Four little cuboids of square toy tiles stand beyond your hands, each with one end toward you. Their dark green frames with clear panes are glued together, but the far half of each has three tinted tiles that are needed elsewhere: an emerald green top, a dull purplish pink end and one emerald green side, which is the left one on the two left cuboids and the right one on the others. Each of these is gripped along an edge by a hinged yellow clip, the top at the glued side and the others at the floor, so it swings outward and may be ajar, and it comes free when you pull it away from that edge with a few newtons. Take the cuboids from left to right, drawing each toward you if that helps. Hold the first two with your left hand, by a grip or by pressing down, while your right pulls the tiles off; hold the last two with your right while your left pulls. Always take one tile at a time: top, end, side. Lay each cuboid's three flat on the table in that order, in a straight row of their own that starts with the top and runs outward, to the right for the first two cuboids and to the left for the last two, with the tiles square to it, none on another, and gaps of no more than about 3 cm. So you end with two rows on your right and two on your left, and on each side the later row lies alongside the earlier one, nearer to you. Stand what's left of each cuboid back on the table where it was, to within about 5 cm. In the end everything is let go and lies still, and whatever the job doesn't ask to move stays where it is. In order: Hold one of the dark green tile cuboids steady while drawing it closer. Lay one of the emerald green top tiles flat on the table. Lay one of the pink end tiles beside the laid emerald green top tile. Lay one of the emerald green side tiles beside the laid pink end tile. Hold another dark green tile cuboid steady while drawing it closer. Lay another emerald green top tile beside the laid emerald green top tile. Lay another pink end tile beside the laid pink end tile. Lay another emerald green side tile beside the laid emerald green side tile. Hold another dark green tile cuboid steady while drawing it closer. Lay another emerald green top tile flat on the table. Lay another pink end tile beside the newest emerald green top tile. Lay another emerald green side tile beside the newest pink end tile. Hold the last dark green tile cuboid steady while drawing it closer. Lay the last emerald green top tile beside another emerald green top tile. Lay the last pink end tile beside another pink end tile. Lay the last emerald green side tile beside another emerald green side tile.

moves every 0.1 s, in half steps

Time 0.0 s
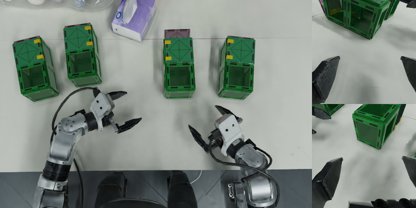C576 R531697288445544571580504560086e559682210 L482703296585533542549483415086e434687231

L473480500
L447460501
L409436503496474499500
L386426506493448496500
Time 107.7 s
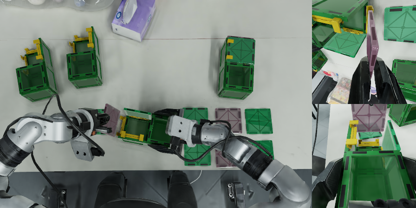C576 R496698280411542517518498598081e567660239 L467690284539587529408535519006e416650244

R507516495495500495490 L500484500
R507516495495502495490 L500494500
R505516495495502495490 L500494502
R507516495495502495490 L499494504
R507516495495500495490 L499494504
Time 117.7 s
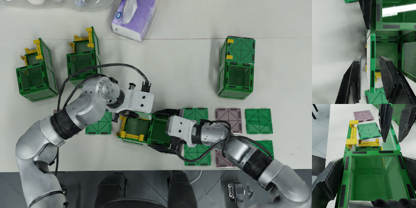C576 R496698280411542517518498598081e567660239 L488697290545589490481499402014e436658262

R507516495495502495490 L496506499500500502478
R507516495495502495490 L496506499500500502495
R507516495495500495490 L496506499500500502495
R507516495495500495490 L496506499500500502495
R507516495495502495490 L496490499
R507516495495502495490 L496476499
R507516495495502495490 L498462500
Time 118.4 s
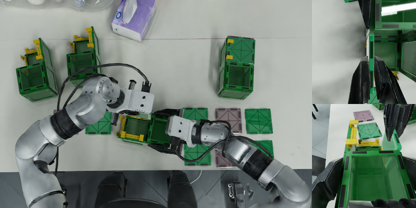C576 R496698279411542517518498598081e567660239 L487696290544590491481499402006e436657262

R507516495495500495490 L500450500
R507516495495500495490 L502444498
R507516495495502495490 L504442499e497456505
R507514495495502497490 L505460497e497466503
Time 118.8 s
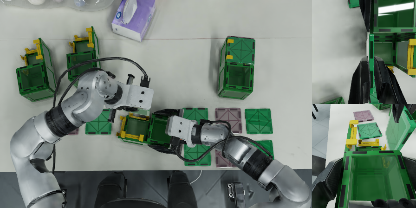C576 R496698279411542517518498598081e567660239 L487687291543590492481500402006e436652263

R507516495495502495490 L503482495
R507516495495502495490 L503498495
R507516495495500495490 L502494498
R507516495495500495490 L502494498
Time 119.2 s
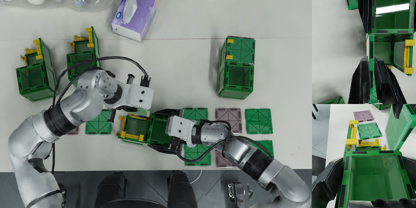C576 R496698279411542517518498598081e567660239 L487687290543590491481499402006e436651263

R507516495495502495490 L502494498
R507516495495502495490 L502494500
R507516497495502495490 L502496500
R507516495495502495490 L502496502
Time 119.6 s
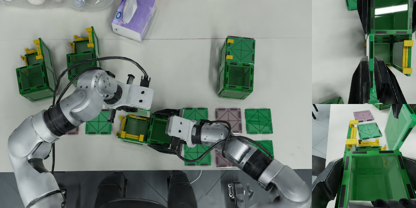C576 R496698279411542517518498598081e567660239 L487687290544589490481499402006e436650263

R507516495495500495490 L502496502
R507516495495500495490
R507516495495502495490
R507516495495502495490
R507516497495502495490
R505504497495500495490 L472500508504498499495
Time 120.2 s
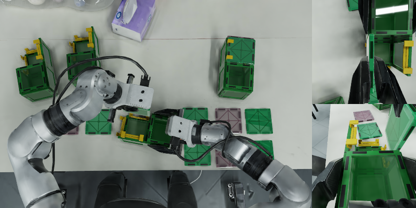C576 R496698279411542517518498598081e567660239 L486686290544589491481500402006e434650262

R503492497495500495490 L445500517506498499495
R510476512495516497490 L406502527519496498495
R514464532496532499490 L385504532527496498495
R518446557500552502490 L371502529533494497495
